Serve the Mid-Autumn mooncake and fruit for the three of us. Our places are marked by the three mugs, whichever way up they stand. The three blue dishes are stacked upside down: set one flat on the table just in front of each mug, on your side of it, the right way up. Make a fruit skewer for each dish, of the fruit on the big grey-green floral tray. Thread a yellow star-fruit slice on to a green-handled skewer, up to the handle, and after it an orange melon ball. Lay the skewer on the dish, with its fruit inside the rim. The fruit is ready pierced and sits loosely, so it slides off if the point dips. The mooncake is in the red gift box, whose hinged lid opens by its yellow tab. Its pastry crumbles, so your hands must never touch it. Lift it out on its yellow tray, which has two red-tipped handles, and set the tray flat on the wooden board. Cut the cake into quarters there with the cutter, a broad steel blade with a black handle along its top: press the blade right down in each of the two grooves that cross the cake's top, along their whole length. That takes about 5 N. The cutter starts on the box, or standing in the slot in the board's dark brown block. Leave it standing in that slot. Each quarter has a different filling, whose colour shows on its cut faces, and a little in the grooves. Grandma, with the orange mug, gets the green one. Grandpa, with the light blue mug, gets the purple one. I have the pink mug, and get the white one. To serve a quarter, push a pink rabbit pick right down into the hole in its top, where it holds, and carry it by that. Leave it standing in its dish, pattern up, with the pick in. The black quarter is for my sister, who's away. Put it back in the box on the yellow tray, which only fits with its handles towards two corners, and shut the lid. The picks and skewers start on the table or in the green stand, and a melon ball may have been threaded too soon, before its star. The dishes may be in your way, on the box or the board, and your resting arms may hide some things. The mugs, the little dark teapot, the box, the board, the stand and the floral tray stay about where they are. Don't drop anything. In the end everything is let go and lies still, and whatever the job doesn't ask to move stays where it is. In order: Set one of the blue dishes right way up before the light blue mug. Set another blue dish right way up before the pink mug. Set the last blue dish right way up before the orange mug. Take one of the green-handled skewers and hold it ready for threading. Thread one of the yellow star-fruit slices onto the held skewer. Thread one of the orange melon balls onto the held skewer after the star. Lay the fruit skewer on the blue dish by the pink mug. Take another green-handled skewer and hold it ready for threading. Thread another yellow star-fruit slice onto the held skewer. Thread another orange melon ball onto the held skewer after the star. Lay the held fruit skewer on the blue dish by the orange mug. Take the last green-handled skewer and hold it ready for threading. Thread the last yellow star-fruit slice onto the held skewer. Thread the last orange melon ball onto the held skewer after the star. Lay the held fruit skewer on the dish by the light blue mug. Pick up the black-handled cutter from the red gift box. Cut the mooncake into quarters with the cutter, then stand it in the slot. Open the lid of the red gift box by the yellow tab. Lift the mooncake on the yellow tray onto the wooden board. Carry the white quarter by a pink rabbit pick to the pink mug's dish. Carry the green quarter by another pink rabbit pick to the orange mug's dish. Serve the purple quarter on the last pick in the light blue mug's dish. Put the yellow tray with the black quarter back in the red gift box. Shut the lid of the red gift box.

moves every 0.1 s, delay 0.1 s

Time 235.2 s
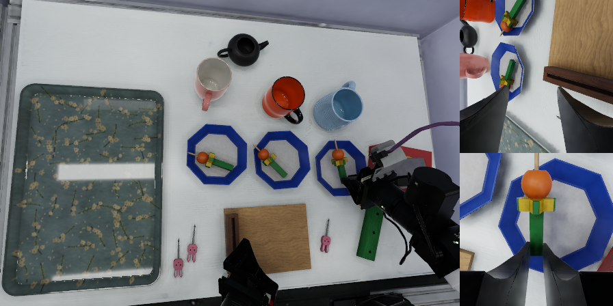C576 R606660262477576561593499536013 L543646223562548561505576435052

R500518498497498500490 L544488506535526521500
R500514498497498500490 L544486505534525519500
R500511498 L538482505529521514500
R500510498498498500490 L535478503524518509500
R500510497497498500490 L525477503517512503500
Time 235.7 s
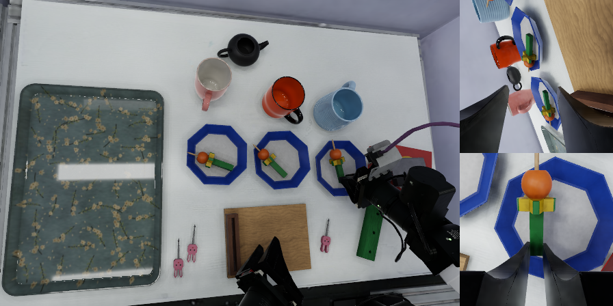C576 R606662263477575562593499536013 L556649224566549558465587466052

R500511496497498500490 L518479502511508500500
R500509497497499500490 L512481502506504498500
R500507497 L510484501504503497500
R500503499 L509486501503502497500
L507488501502501497500
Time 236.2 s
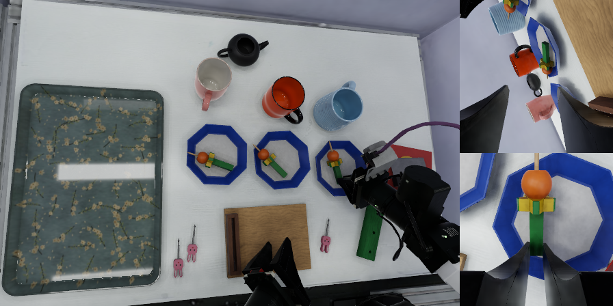C576 R606665262477577559593499537013 L558647225568546557461589475052

L506489501502501497500
L505492500
L502497500
hold
hold
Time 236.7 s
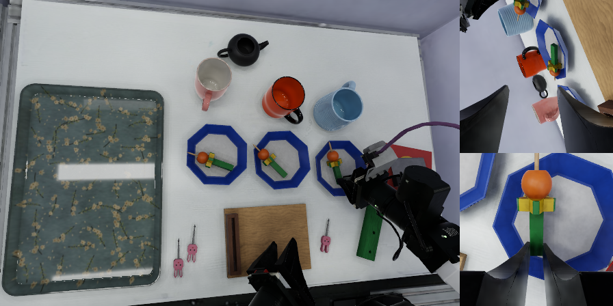C576 R606664262476577559593499538013 L560644225570543557463590477052

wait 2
R502504498496500499490
R504508496492500498490
R505511495491500497490
R505510495491500497490
R503505498495500498490
